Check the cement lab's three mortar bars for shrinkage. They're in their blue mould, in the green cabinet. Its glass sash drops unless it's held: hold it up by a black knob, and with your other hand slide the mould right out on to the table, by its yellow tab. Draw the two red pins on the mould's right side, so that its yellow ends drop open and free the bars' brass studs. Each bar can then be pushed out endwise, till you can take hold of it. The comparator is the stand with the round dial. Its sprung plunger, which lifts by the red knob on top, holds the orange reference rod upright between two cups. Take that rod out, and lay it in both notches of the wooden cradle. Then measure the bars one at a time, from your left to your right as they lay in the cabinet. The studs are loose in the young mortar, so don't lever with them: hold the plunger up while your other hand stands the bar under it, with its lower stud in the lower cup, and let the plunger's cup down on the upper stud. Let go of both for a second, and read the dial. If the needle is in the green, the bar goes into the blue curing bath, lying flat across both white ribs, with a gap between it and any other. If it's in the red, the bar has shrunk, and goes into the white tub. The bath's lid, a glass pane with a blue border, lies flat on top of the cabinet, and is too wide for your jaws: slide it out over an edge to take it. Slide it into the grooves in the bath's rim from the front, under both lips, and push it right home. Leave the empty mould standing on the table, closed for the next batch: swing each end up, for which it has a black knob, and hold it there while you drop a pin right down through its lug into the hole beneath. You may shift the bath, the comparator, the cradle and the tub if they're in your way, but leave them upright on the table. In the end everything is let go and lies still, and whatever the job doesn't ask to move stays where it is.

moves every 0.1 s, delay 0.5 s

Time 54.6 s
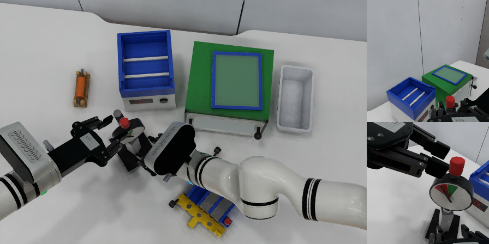C571 R479728313441571539556501583036e572644268 L471700315567541562568501426033e380630243

R499500500501500500464 L501499501500500500466
R500500500501500500464 L501499501500500500466
R500501499500500500478 L501499500500500499479
R500501500499500500480 L501499500500500499483
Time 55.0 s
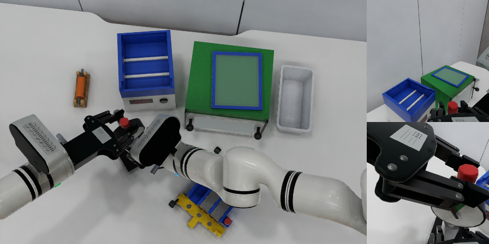C571 R473730317441571539556501583036e566646269 L474701317567541562568500426033e382635245

R500501500499500500480 L501499500500500500483
R501501500500500500480 L501499500500500500483
hold
hold
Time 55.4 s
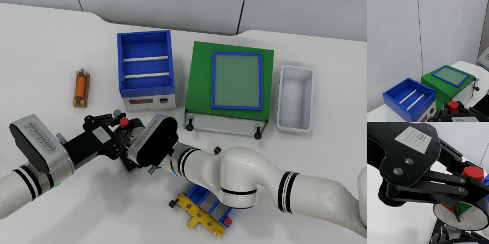C571 R473730317441570540556500583022e566646269 L474701317567541562568500426018e382635245

hold
hold
hold
hold
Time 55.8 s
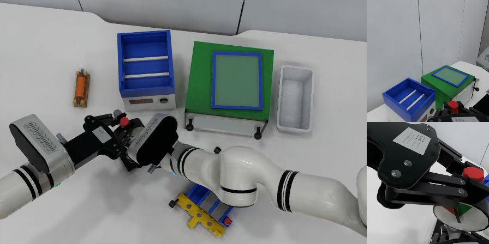C571 R473730317441570539556500583022e565646269 L474701317567541562568500426018e382635245

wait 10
L500496500
L500492500
L500489500
L500489500
R501499500 L500494500
R500496500
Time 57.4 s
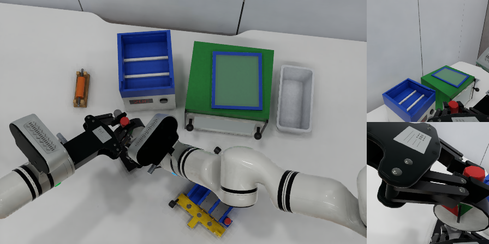C571 R473730317441570539556500583022e565646269 L474700317567541562568500426018e381634245

R500494500
R499492501e503502499
R498493502e502503498
R499498501
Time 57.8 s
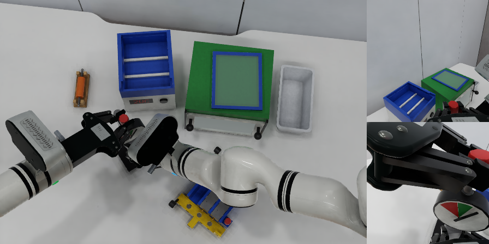C571 R473730317441570539556500583022e566646269 L474697317567541562568500426018e381632246

R502499497
R506498495
R509498495
R510498497
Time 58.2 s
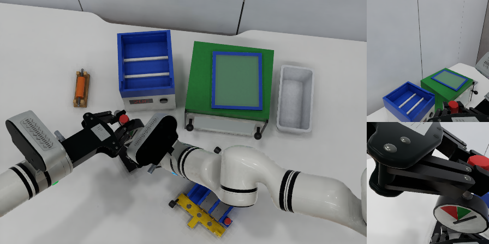C571 R473728317441571539556500583022e567646268 L475697317567541562568500426018e381632246

R518497492501498499490 L499504501
R527496487501497497490 L499508500
R544493488504487487490 L499512500
R555489491506478479490e517436520 L499512500
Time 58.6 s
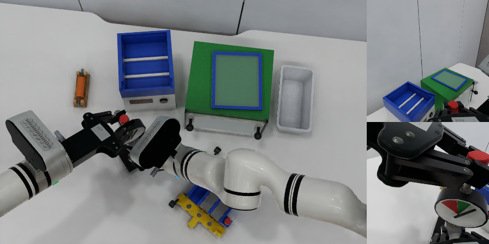C571 R475728314441571539556500583022e570647267 L475697317567541562568500426018e381632246

R560480504509476475490e506426519 L500508500500500500516
R560479505510477473490 L499503500500500500516
R559478507510476472490 L499502500500500500513
R558478508509476472490 L498503500
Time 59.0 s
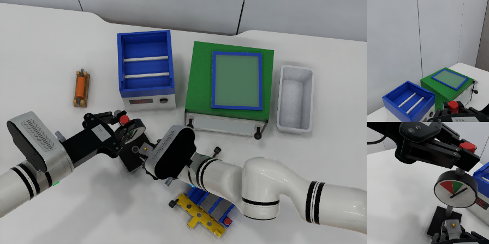C571 R486729306444576533547496588022e576639267 L475699317568540562567500426018e381633245

R558480512508476473490e501469496 L498503499
R559485510506475473490 L499503499
R558491518504473476490 L489495489
R555496526503470477490 L480488480
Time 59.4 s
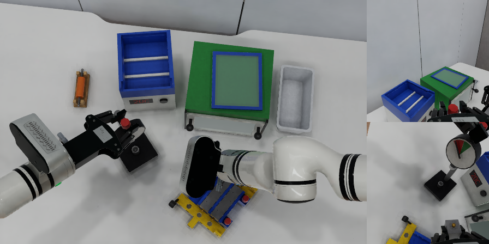C571 R512724304467591525506476597022e578616273 L475700317568540562567500426032e382635245

R549504538505469481490 L473500473504494500500
R542510542504465484490e514519498 L473516469508489498500
R534516545505463486490 L483541472510484491500
R529519545507464487490 L493554483515482488500
